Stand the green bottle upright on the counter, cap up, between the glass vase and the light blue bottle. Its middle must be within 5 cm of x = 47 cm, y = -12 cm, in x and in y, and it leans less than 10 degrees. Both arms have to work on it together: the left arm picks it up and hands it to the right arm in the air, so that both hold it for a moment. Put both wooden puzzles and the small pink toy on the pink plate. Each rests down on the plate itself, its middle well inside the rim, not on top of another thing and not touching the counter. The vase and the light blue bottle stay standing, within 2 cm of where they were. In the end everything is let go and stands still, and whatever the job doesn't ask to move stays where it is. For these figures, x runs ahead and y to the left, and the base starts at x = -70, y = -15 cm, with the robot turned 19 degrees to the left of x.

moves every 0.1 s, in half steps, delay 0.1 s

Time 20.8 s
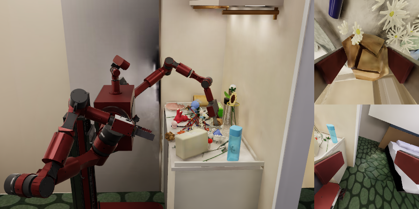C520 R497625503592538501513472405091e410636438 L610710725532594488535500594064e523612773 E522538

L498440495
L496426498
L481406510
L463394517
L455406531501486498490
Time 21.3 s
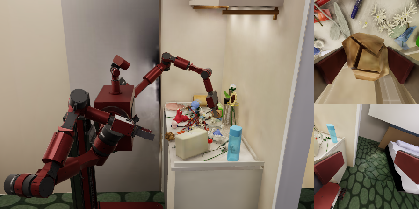C520 R496625503592538501513472405091e410636438 L606691725532594488535500594064e518603774 E522538

L452422545501472498490
L453454557501456498490
L456486562500442500490
L454498566500440500490
L453502567501438498490
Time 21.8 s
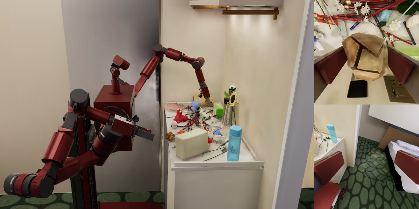C520 R496625503592538501513472405091e410636438 L593678739534594501496501600064e504590779 E522538

L454502566501438498490
L454502566502438501490
L454502566502436501490
L452502565500436500490
L452504567500438500490
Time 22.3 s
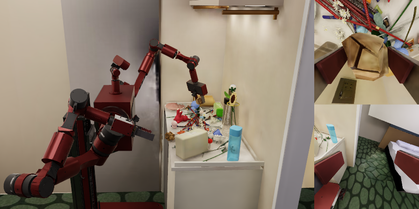C520 R496625503592538501513472405091e410636438 L580680757527594521437501578064e497580776 E522538

L452504567502438501490
L452504565502436501490
L453504563500436500490
L450504564500438500490
L452504565500438500490
